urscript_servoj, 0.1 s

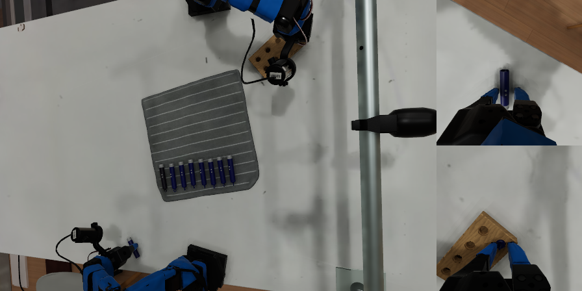R joints -60 23 -1 68 22, -212 -203 28, 0 0 -100, -99 12 1, 14. L joints -99 20 10 59 34, 222 314 13, 0 0 -100, 85 53 0, 23. Camera -263 -25 665, 34 7 -94, -94 -1 -34
servoj([-1.0478, 0.4012, -0.0178, 1.1805, 0.3917]) # right
rq_move(224) # right
servoj([-1.7227, 0.3528, 0.1770, 1.0378, 0.5885]) # left
rq_move(204) # left

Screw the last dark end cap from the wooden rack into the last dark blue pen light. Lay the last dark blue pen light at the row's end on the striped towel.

servoj([-1.0465, 0.4118, -0.0256, 1.1769, 0.3993]) # right
rq_move(255) # right
servoj([-1.7233, 0.3566, 0.1887, 1.0207, 0.5804]) # left
rq_move(255) # left
